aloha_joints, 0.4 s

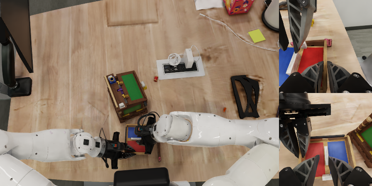R joints -12 -36 -9 -133 68 51 1, 268 -7 123, 9 49 -87, 98 -18 0, 17. L joints 161 37 -114 -126 -53 -8 -11, 218 28 86, -7 -77 -64, -100 10 -1, 6. Camera 16 -1 1169, 40 -2 -91, -7 -100 -1
[2.807, 0.647, -1.986, -2.208, -0.923, -0.135, -0.188, 0.07, -0.214, -0.623, -0.159, -2.315, 1.183, 0.894, 0.024, 0.21]

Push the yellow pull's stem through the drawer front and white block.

[2.948, 0.820, -2.028, -2.262, -1.013, -0.118, 0.110, 0.00, -0.049, -0.357, -0.365, -2.136, 0.835, 0.515, 0.706, 0.45]
